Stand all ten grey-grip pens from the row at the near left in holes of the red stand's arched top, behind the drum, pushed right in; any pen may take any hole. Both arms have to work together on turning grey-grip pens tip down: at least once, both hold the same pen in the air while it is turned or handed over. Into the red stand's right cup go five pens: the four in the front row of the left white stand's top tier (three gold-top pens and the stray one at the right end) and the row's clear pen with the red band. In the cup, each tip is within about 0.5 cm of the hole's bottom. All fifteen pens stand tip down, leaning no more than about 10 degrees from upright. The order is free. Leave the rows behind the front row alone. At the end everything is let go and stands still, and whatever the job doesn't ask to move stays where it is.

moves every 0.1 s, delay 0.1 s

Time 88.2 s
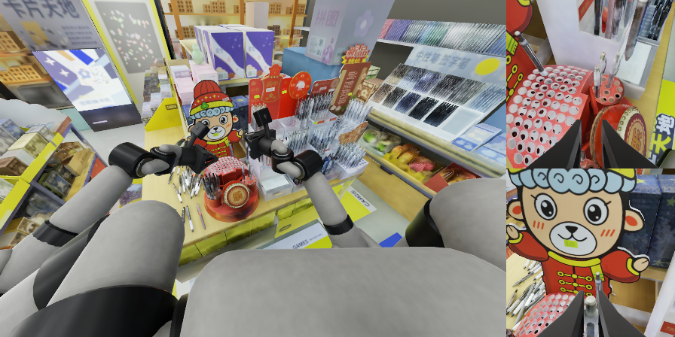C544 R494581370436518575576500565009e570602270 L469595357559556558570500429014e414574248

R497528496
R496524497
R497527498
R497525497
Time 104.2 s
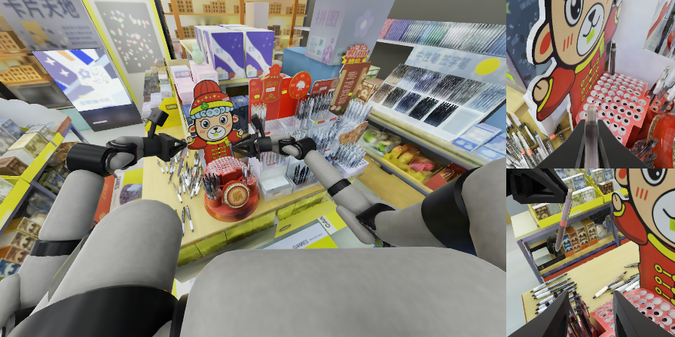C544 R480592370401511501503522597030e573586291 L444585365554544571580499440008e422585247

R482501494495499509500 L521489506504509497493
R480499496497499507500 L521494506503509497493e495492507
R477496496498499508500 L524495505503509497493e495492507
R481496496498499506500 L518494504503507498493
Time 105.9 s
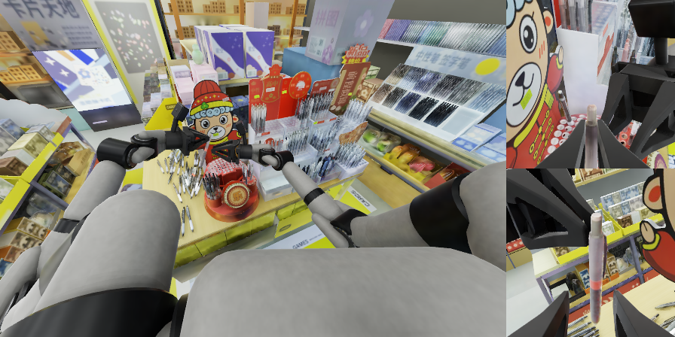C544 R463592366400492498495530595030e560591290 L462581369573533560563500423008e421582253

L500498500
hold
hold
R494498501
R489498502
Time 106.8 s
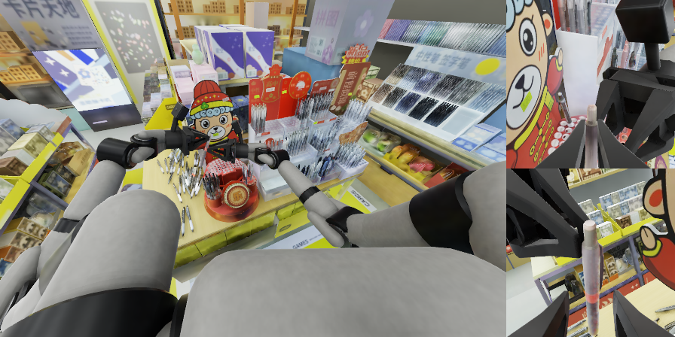C544 R460591367400493498496530595030e557590291 L462581369574533559563500422008e421582254

R491498500
R491497500
R492497501
R494497500
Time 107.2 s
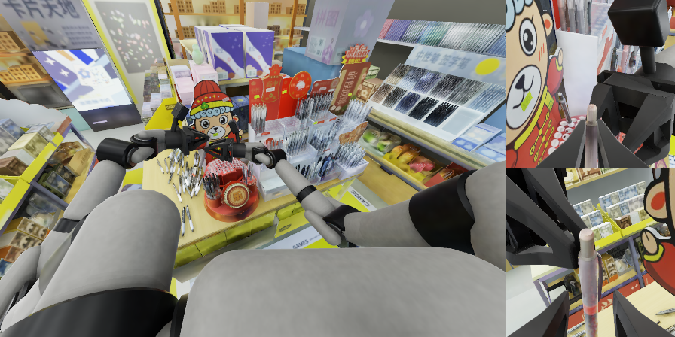C544 R457591367400493498496530595030e555589292 L462581369574533559563500422008e421582254

R497498500500500500491
R498499499500500500491
R499499500500500500494
hold
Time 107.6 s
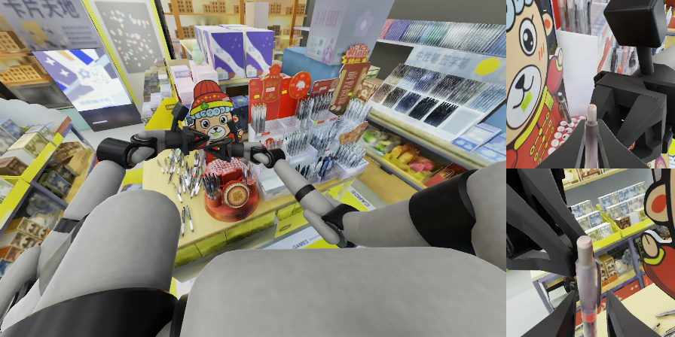C544 R456591367400493499496530595020e555589292 L462581369574533559563500422008e421582254

hold
hold
R500499499500499500480
R500499499500499500480
R500499499500500501489
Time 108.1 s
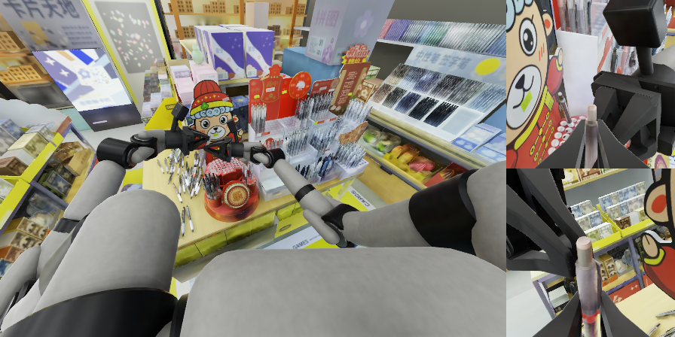C544 R456591367400493499496530595012e555589292 L462581369574533559563500422008e421582254

R500499500500500501489
R500498500500500501489
R500498500
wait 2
R500498501
R500498500
R500498500
hold
L501500500500500500515
L501500500500500500515
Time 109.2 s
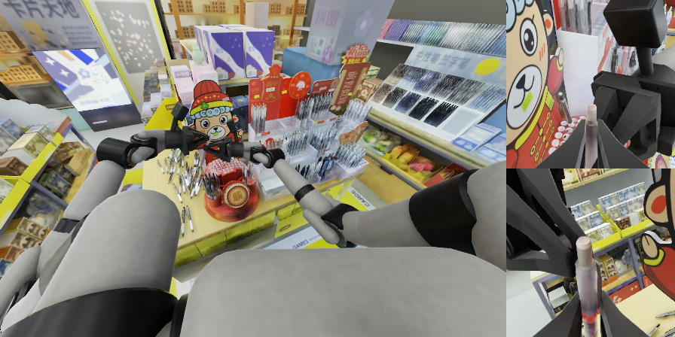C544 R456591367400493499496530595012e554589292 L462581369573533559563500422008e421582254

L500500500500500500514
hold
hold
hold
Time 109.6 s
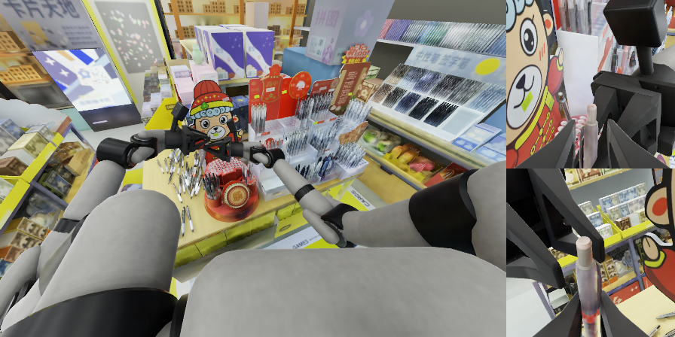C544 R455590367400492498496530595012e554589292 L462581369573533559563500422022e421582253

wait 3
L493494495
L487488490
R503499499501502497490 L488491487499500501492
R507499499502505495490 L495499486496500502492
R513499499503509492490 L501506488496500502494
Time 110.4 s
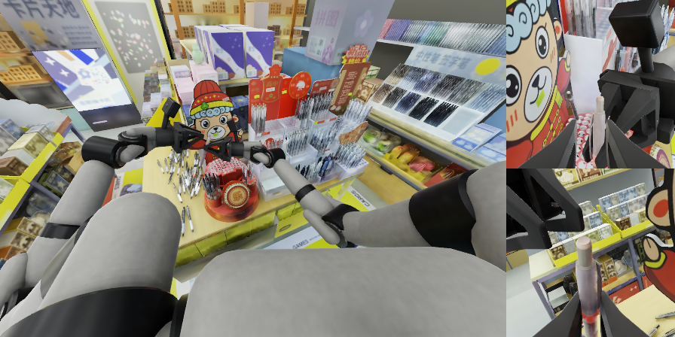C544 R456589367400493500498529596012e556589292 L457577367572533561564502423017e420582251

R517502498503512490490 L504507491497500502500
R520504498503514488490 L506509494496499502500
R521504498504514487490 L505509495496498502500
R522503497504514487490 L505507496497498502500
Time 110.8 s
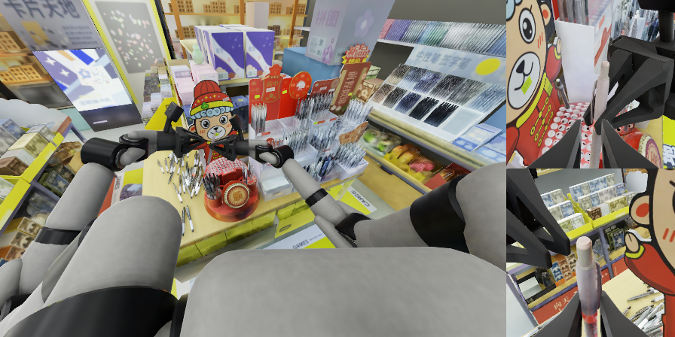C544 R463588367401506516516522596012e563592287 L459580364571537560564501423014e420582249

R522503497504515487490 L505509496497498502500
R522503497504515487490 L504509496497499502500e495494496
R522503497504515487490 L505509495497499503500e495493496
R527501498504515488490 L505509495497499503500
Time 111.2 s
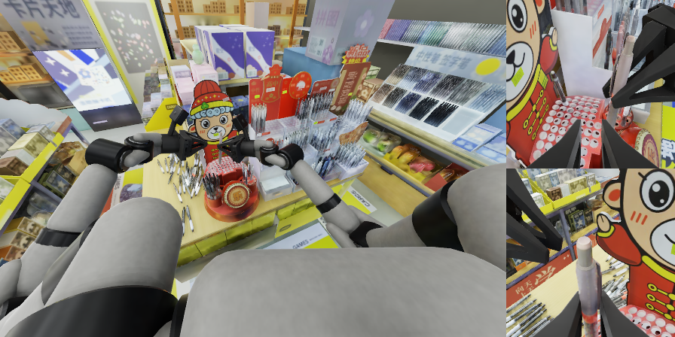C544 R471587366409520536538511592012e570594283 L461583363569541560565501424014e419581248

R530501498504515489490 L507509495497499502500
R535503500502514492490 L504509496497498502500
R538504500500513495490 L504507496498498502500
R538504502500512496490 L503506496498499502500
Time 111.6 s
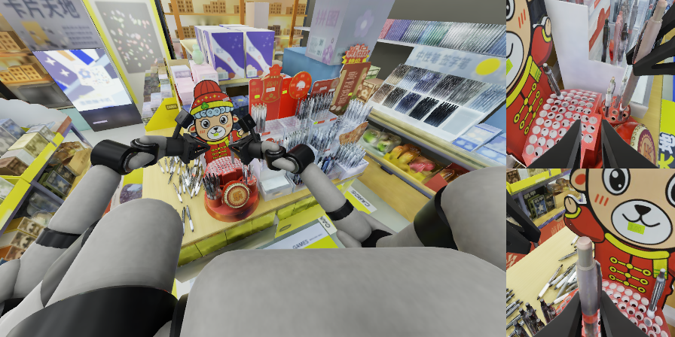C544 R482587365420528553555502583012e575596278 L463585361567544560566501425014e418581248

R538508503500511497490 L503508496497499502500e495492498
R537512502499509499490 L502508497497499502500e494491499
R538515503499509500490 L504506496
R523524503499506500490 L504505496498499501500
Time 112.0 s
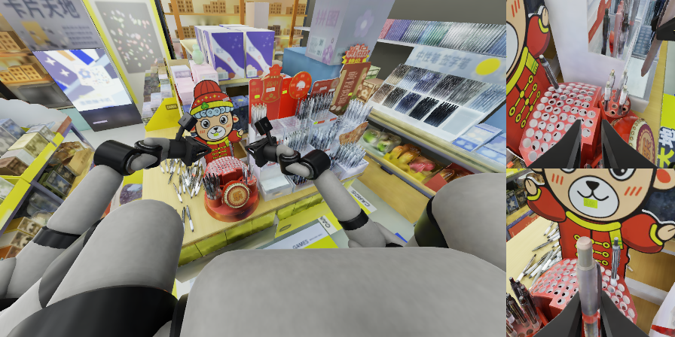C544 R497590367428530563566500575012e580598272 L464588360565548559567501426014e417579247

R508532504500503500490e509499490 L504506496
R504538505e506499493 L504506496497499502500
R503539504 L504507496497499502500e495492500
R500531503 L504505497e494491500
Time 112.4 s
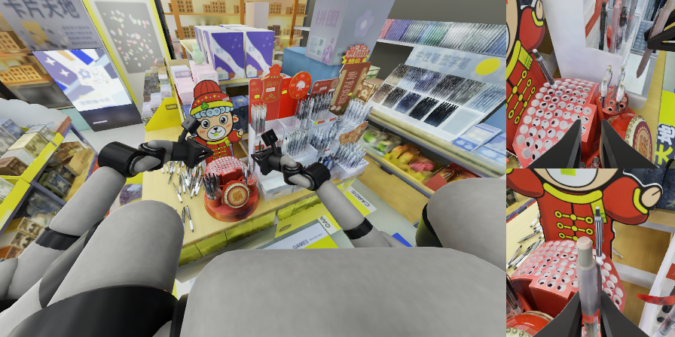C544 R501601369431530566569500572012e583599267 L465590359563550559568500427014e417579247

R497526501 L503503497499499501500
R498520501 L503503497
R498510501 L503502498
R497508500 L502503498498499501500e496493501
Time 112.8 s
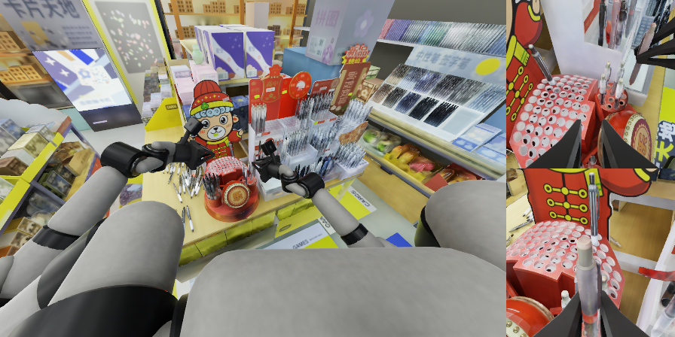C544 R501611370431531566569500572012e582600266 L466591359562551559569501427014e416577247

R497508500 L502503498e495491501
R498510500 L503503497
R498509500 L503502497499500501500
R497507500 L504502497
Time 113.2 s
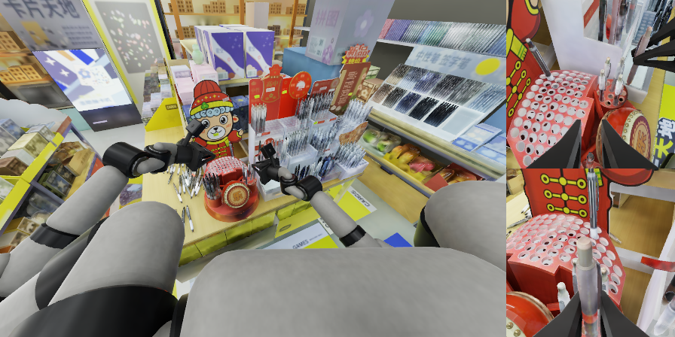C544 R501615370431531566569500572012e582600265 L467592358561553559569501428014e415576247

R497504499 L504504497498499501500
R498501499 L504506497497499501500
R498499499 L503505497497499502500e495491502
R498499499 L501500498e495491502
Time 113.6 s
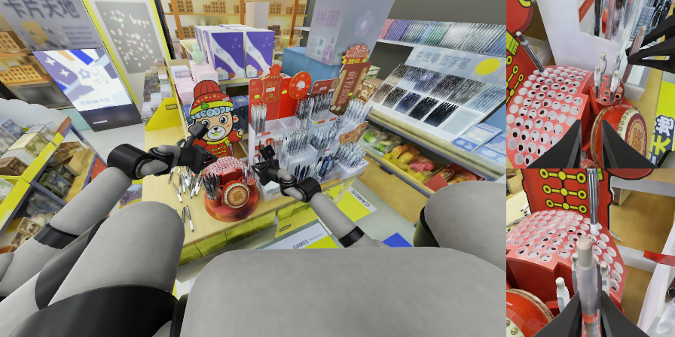C544 R501617370431531566569500572012e581600265 L468595357560555558570500428014e415575247

R498499499 L501498499
R498499499 L501498500
L500498500
hold
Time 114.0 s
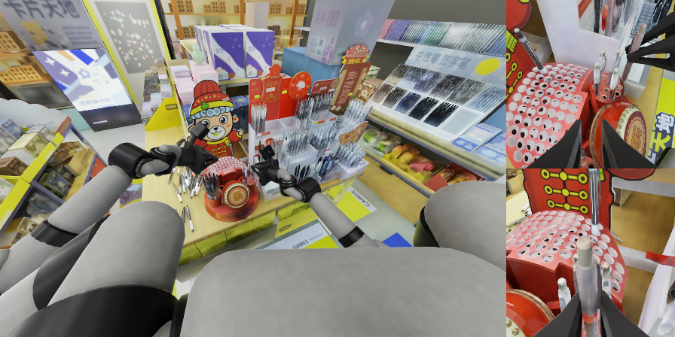C544 R501616370431530566569500572012e581600265 L469595357559556558570500428014e414574248

hold
hold
R500502501
R499505502
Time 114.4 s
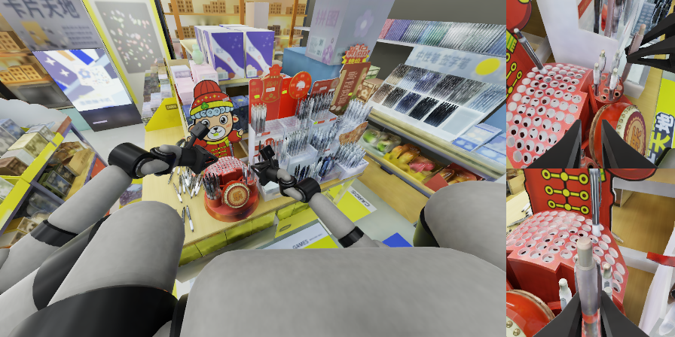C544 R501617370431530566569500572012e581600265 L469595357559556558570500429014e414574248

R499506501
R499506500
R499505501
R500504500
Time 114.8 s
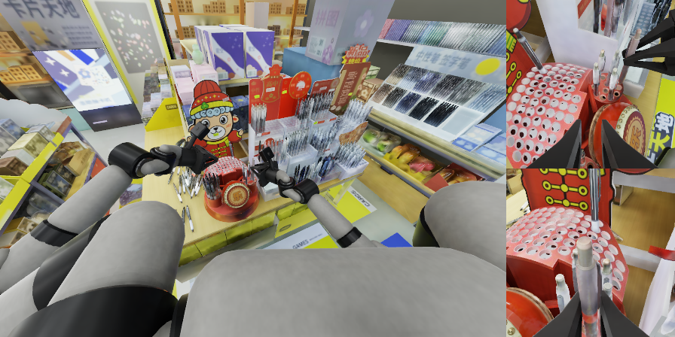C544 R500619371431530566569500572012e580601265 L469595357559556558570500428014e414573248

R500504500
R500505500
R500507500
R500507499
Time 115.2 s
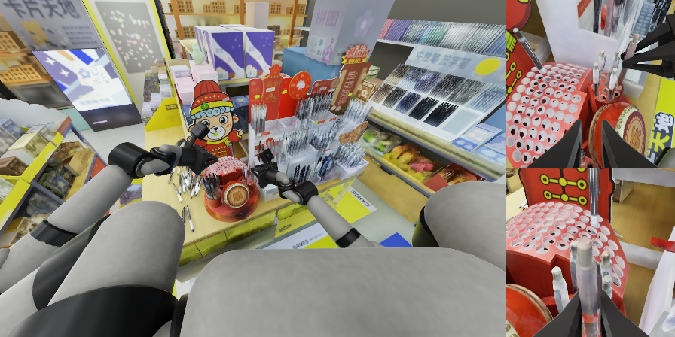C544 R500621371431530566569500572012e580601265 L469595357559556558570500428014e414573248

R499504500
R499505500
R499505500
R500506500
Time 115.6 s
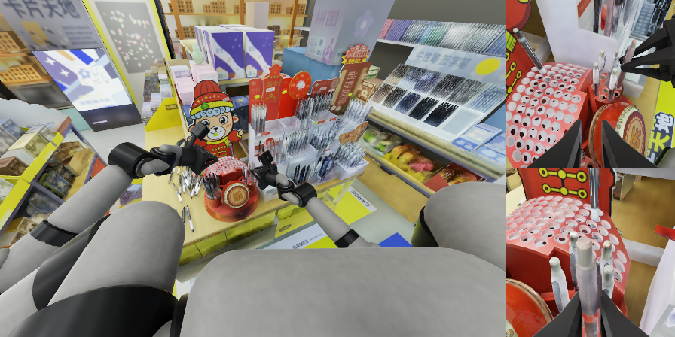C544 R500624371431530566569500572012e579601265 L469595357559556558570500429014e414573248

R500506499
R500506499
R500506500
R500506500
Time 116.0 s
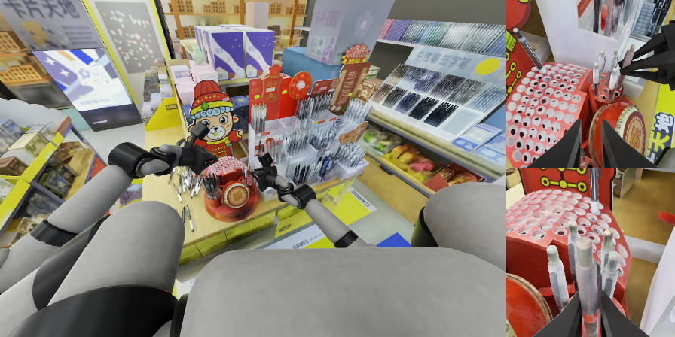C544 R500626371431530566569500572012e579602264 L469595357559556558570500429014e414573248

R500506500
R500505500
R500506500
R500506500
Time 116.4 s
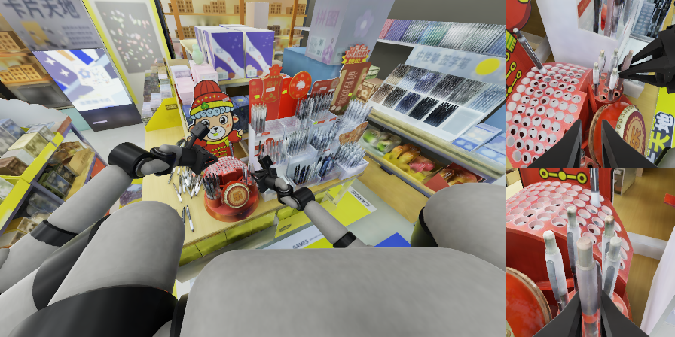C544 R500629371431530566569500572012e578602264 L469595357559556558570500429014e414573248

R500506500
R500506500
R500506500
R500505500
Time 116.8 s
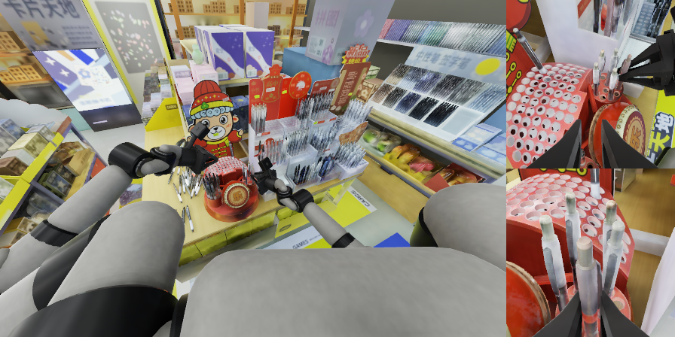C544 R500631371431530566569500572012e577602264 L469595357559556558570500429014e414573248

R500506500
R501507500
R501509500
R502512500
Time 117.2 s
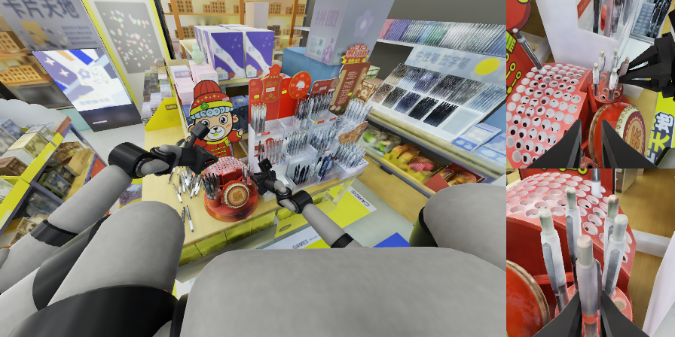C544 R500632371431528566569500572012e576603264 L469595357559556558570500429014e414573248

R500500500500500500490
R500500500
hold
R501503500
